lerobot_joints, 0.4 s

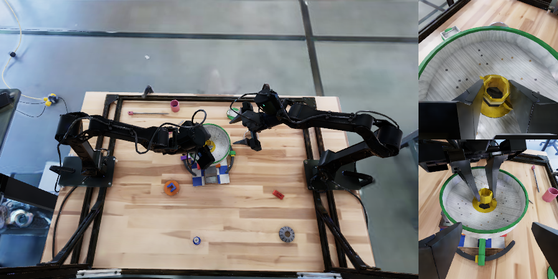R joints -27 77 49 -12 -26 -25, 106 -89 189, -7 80 -59, 99 14 7, 79. L joints 4 99 65 -12 -20 -20, 79 8 141, 37 -62 -69, -86 -51 1, 28. Camera -314 6 1024, 42 0 -91, 1 -100 1
{"right_j1.pos": -26.6, "right_j2.pos": 77.4, "right_j3.pos": 49.4, "right_j4.pos": -12.4, "right_j5.pos": -25.5, "right_j6.pos": -25.4, "right_grip.pos": 98, "left_j1.pos": 3.5, "left_j2.pos": 98.8, "left_j3.pos": 64.7, "left_j4.pos": -12.4, "left_j5.pos": -19.8, "left_j6.pos": -20.2, "left_grip.pos": 35}

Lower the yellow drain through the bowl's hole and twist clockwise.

{"right_j1.pos": -26.6, "right_j2.pos": 77.4, "right_j3.pos": 49.4, "right_j4.pos": -12.4, "right_j5.pos": -25.5, "right_j6.pos": -25.4, "right_grip.pos": 100, "left_j1.pos": 9.6, "left_j2.pos": 96.3, "left_j3.pos": 60.8, "left_j4.pos": -7.7, "left_j5.pos": -3.4, "left_j6.pos": -3.1, "left_grip.pos": 0}
